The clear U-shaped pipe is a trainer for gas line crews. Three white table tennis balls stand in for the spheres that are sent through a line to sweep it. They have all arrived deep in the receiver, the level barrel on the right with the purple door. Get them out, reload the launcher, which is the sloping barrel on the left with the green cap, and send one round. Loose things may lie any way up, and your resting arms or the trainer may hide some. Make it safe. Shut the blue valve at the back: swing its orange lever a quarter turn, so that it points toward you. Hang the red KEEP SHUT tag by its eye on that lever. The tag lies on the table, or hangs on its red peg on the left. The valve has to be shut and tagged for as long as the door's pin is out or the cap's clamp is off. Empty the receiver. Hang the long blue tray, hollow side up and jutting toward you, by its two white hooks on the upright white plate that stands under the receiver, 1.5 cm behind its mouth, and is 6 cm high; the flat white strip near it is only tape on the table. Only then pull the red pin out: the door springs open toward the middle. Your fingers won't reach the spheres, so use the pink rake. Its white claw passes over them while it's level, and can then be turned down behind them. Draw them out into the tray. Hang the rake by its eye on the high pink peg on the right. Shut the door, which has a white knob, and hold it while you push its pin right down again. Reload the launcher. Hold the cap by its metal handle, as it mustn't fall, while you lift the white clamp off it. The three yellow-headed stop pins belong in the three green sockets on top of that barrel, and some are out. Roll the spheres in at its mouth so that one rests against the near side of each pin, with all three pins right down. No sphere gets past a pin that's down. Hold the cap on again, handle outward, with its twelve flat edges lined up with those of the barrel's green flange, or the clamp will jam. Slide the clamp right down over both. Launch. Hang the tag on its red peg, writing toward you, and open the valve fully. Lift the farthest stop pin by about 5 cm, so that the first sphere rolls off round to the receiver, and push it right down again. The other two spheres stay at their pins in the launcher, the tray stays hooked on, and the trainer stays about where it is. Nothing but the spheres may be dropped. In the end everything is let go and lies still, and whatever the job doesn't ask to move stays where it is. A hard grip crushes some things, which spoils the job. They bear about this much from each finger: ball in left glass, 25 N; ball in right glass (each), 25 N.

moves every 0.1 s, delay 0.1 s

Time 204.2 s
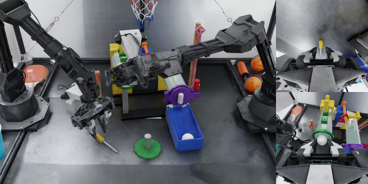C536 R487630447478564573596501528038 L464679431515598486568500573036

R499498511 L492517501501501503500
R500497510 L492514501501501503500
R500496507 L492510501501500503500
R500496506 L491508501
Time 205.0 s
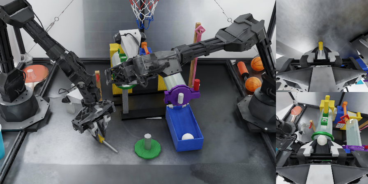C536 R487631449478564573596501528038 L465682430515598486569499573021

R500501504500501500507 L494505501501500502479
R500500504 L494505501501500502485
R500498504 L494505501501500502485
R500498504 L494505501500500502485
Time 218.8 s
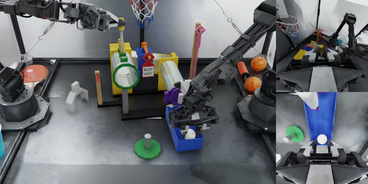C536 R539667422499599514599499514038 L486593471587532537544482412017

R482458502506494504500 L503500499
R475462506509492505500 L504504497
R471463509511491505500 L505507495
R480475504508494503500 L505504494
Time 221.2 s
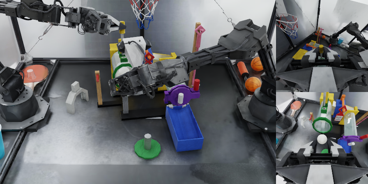C536 R491631436480566572596498528038 L487596471587532537544482412017

R494493508 L501497499
R494493508 L501497499
R494493508501500503500 L501497499
R495494506 L501497499
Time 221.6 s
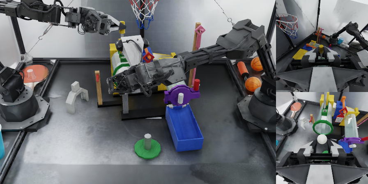C536 R490631439480565573596499528038 L487596471587532537544482412016

R497494504 L501497499
R498494502 L500497500
R499495501 L500497500
R499494500
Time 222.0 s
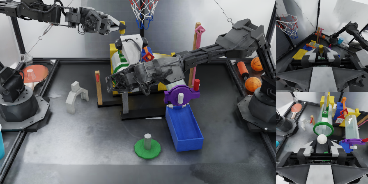C536 R489631440479565573596499528038 L487595471587531537544483412016

R499493500
R499494500 L500497500
R499494500
R499494500
R499494500
R499495500
R500496500
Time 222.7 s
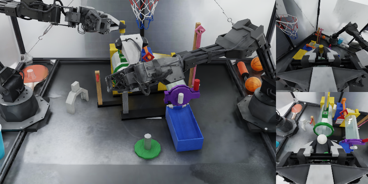C536 R489630440479564574596500528038 L487595471588531537543482412016

R500496500
R500496500
R500496500
R500496500
R500496499
R500496499
R500496500
R500496500
R500496500
R500496500
R500496500 L502507498
R500497500 L503513496
R500497500 L503518496
R500498500 L502524496501500503490
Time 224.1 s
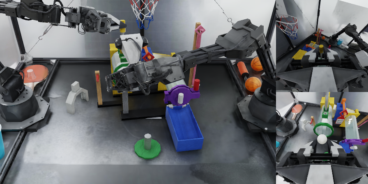C536 R489630440479564574596500528038 L488595471588529537543481412016

R500498500 L501529495501500503490
R500498500 L500535494501500503490
R500498500 L500539492501500503490
R500498500 L501540491501501504490
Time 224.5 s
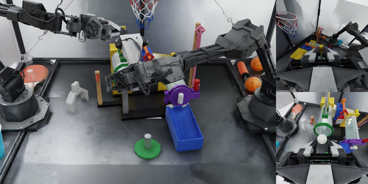C536 R489630440479564574596500528038 L488603469588529538545481413017

L500531492501501503490
L499527494501501503490
L499526494501501503490
L499524493501501503490
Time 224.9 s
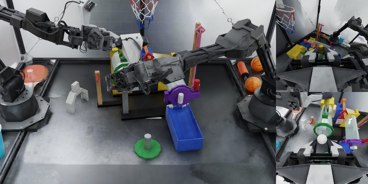C536 R489630440479564574596500528038 L488608468588529538545481413017

L499522494501501503490
L499523494500501503490
L499523495500501503490
L499523494500501504490
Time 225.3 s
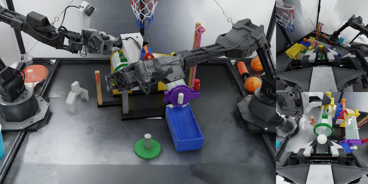C536 R489630440479564573596501528038 L488611468588528539545480413017

L498520495500502504490
L497517496500502504490
L498516497500501504490
L498516497500501504490
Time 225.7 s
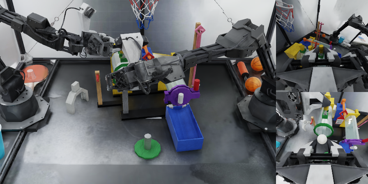C536 R489630440479564573596501528038 L488612468588528538544481412017

L497516497500501504490
L498515497499501503490
L498515497499501503490
L497516497500501504490
L498515496499501504490
L498515497499501504490
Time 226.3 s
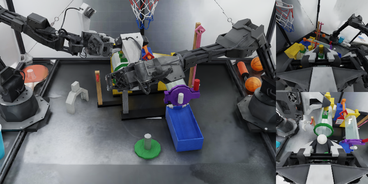C536 R489630440479564573596501528038 L488612468588528538544481412017

L498515497500501503490
L497515497499501503490
L497515497500501504490
L497516497499500504490
L498516497499500504490
L498515497500501504490
L498514497500501503490
L497514497500500503490
L497515497499500504490
L498514497499501504490
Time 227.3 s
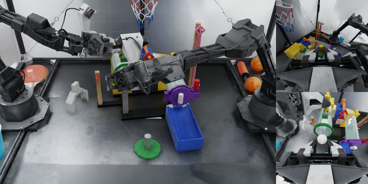C536 R489630440479564573596501528038 L488612467588528538544481412017

L498515497500501504490
L498514497500501503490
L498514497500500503490
R499498508 L498513497500500503490
R498496516 L498513498500500503490
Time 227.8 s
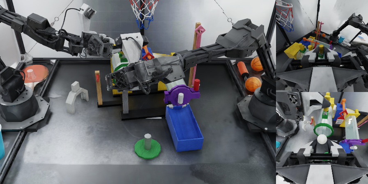C536 R489629440478564573596501528038 L488612467588528538544481412017

R498497516 L498513497500501503490
R498500519 L497515497499501504490
R499503517 L497517497499501504490
R499503516 L497519497499501505490
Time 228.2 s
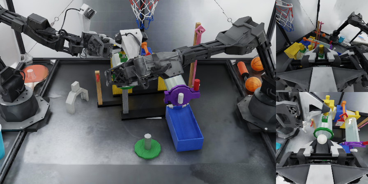C536 R488629445478565573596501527038 L488612467588528538544481412017

R499503514 L497521497499501505490
R499503513 L496521496499501505490
R500503512 L496522496499501505490
R500503510 L496522496499501505490
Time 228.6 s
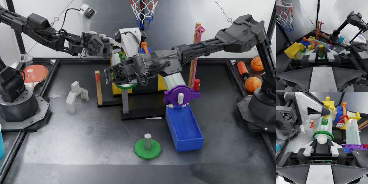C536 R487629448478565573596501528038 L488612467588528538544481412017

R500505507 L496522496499501506490
R501507505 L496523496500501506490
R501506504 L496522496499501506490
R501504503 L496521497499501505490
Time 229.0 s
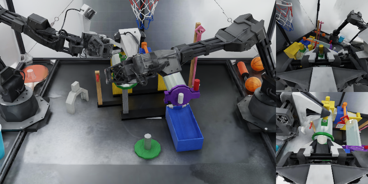C536 R487630449478565573596501528038 L488613467588529538544481412017

R501502503 L496521496500501505490
R501502503 L496520497500500505490
R501502503 L496520497500500505490
R501502503 L496520496500501505490
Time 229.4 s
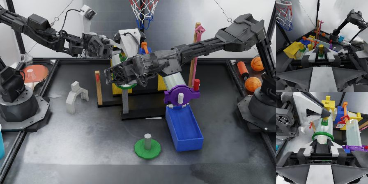C536 R487631449478565573596501528038 L488614467588529537543482412017

R501502503 L496520497499501505490
R501502503 L496519497499500505490
R501502503 L496519497500500505490
R501501502 L496519497500501505490
L496517497500501504490
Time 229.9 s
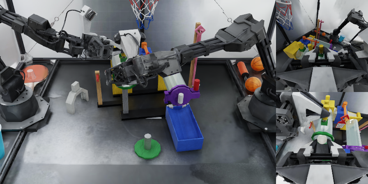C536 R487631450478564573596500528038 L488614467588530537544481412017

L496517497500501504490
L496518498500500504490
L496518498500500504490
L496518498500500504490
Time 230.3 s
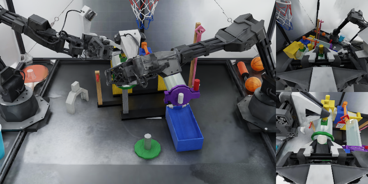C536 R487631450478564573596500528038 L488614467588530537544481412017

L496517497500501505490
L496516497500501504490
L497516498500500504490
L497516498500500504490
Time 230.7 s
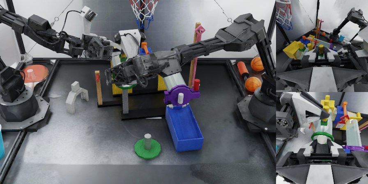C536 R487631450478564573596500528038 L488615467588530537543482412017

L496516498500500504490
L496515498499500504490
L496515498499500504490
L497515498500500504490
L497516498500500504490
L497516498500501504490
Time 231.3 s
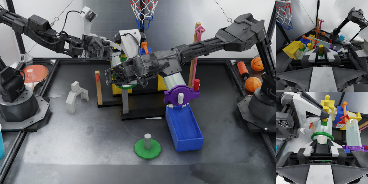C536 R487631450478564573596500528038 L488615467588531537544482412017

L497514498500501504490
L496514498500500504490
L496515498500500504490
R500501500500500500514 L496515498500500504520
R500500500500500500508 L496515498500500504520
L497514498500500503516
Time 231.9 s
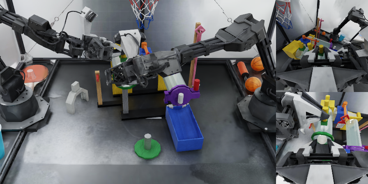C536 R487631450478565573596501528044 L488616466588531537544481412026

R500499503 L497512500
R500499502 L497511502
R500499502 L497511501
R500500502 L497511501
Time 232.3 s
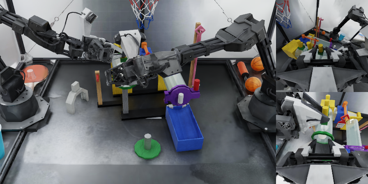C536 R487631449478565573596500529046 L488617466588532536543482412036

R500499502 L491503499
R500499502 L485496497501500501500
R501497493 L472493495500498501500
R502495483 L462496495499495503500
R502496483 L470501496499495504500
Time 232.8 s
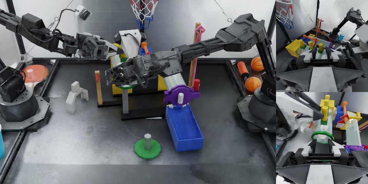C536 R488630449479565573596501527045 L481612464587532538545481413036

R506502478500495499500 L472517502497492507500
R510507474499490497500 L471530507496489510500
R511506475499489497500 L473531507497490511500
R514507479498486497500 L472532506497489511500
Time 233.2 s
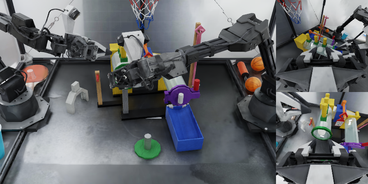C536 R491630443475565572594499533045 L472617465580540544555480419036

R516512483497483497500 L469535508497488512500
R514513487497485497500 L472532507498489511500
R514517485497484496500 L471532508498489511500
R516522481497483495500 L468533508497488511500
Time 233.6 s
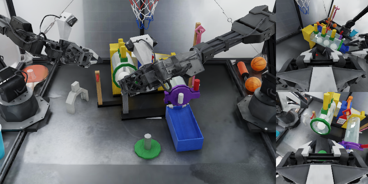C536 R496634439466568565587498549045 L463625467569551552567483427036

R514520482497484496500 L471531507498489510500
R515523478496484496500 L470531507498489511500
R515526477496483495500 L468533508498488512500
R513524479497484496500 L471530508498489511500
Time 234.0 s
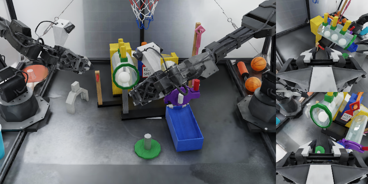C536 R501641434458572554577497564045 L453634468556561557577487438036

R513527477496484496500 L470531509498489511500
R514529475495483495500 L467534510498488512500
R513527475496485495500 L470532509499489511500
R511528474496485495500 L476531511500493509500
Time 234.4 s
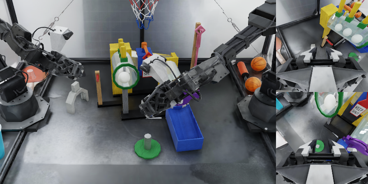C536 R505648428452577542564498577045 L444643471541569560586492449036

R509528474496485496500 L482529513501495507500
R508526476495486496500 L485527514501496505500
R507521481496490496500 L487522514502496505500
R504519486498493497500 L490515510502497504500
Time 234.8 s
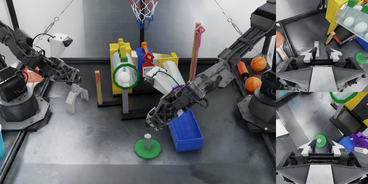C536 R507655422449580532554500584045 L441649472538571560587495451036

R502518489499495498500 L492510508502498503500
R502520491499495498500 L493508507502498503500
R502521493500496497500 L493507507502498503500
R502522494501497496500 L493507507503498503500
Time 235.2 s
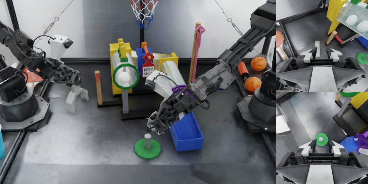C536 R507657420448581528549502587045 L441651473537571559587495452036

R501521495501497496500 L493507507502498503500
R501521495501497497500 L493507507503498503500
R501521496501497497500 L493507507503498503500
R502519497501498497500 L493507507502498503500
